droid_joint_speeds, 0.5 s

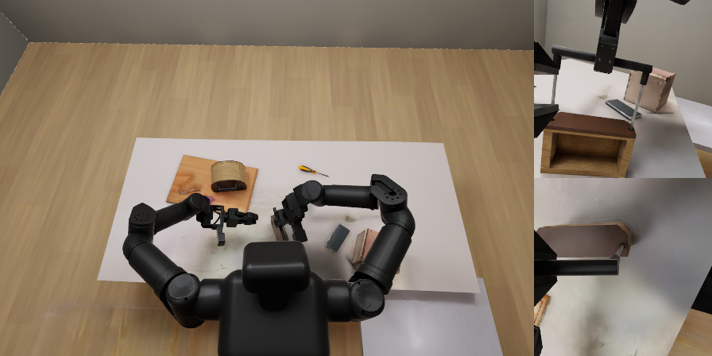R joints 94 -144 -68 -109 29 -27 46, 301 -26 206, -8 28 -96, -29 91 30, 14. L joints 113 128 67 -82 -40 -40 31, 326 86 186, 2 -96 -28, -25 26 -93, 29. Camera 6 3 1375, 40 2 -92, 1 -100 -2

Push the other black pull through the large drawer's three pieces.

[0.04, -0.02, 0.02, 0.05, 0.05, 0.01, -0.04, 1.00, 0.00, 0.00, 0.00, 0.00, 0.00, 0.00, 0.00, 0.73]
